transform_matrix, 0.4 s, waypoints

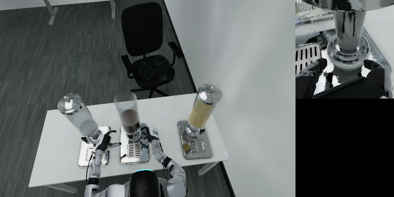R 406 23 72, 20 76 -62, 96 -27 -2, 70, tips 11 92 173, 10 182 179, -1 112 105, -22 117 102, -41 127 102. L 358 187 154, 31 -90 -31, 94 33 -4, 84, tips 13 87 167, 18 192 177, 17 112 102, 38 117 97, 57 126 94. Camera -81 -27 1242, 56 -1 -83, -7 -100 -3
right matrix: 0.182 0.962 0.203 0.406 0.593 -0.272 0.758 0.023 0.784 -0.017 -0.620 0.072; gripper: 0.070; thumb: 0.011 0.092 0.173; index: 0.010 0.182 0.179; middle: -0.001 0.112 0.105; ring: -0.022 0.117 0.102; little: -0.041 0.127 0.102
left matrix: -0.140 0.942 0.306 0.358 0.281 0.334 -0.899 0.187 -0.949 -0.039 -0.312 0.154; gripper: 0.084; thumb: 0.013 0.087 0.167; index: 0.018 0.192 0.177; middle: 0.017 0.112 0.102; ring: 0.038 0.117 0.097; little: 0.057 0.126 0.094

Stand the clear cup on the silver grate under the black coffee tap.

right matrix: 0.188 0.960 0.210 0.387 0.583 -0.281 0.762 -0.005 0.790 -0.020 -0.612 0.091; gripper: 0.077
left matrix: -0.189 0.852 0.487 0.307 0.265 0.522 -0.811 0.254 -0.945 -0.024 -0.325 0.186; gripper: 0.094; thumb: 0.013 0.085 0.167; index: 0.017 0.196 0.177
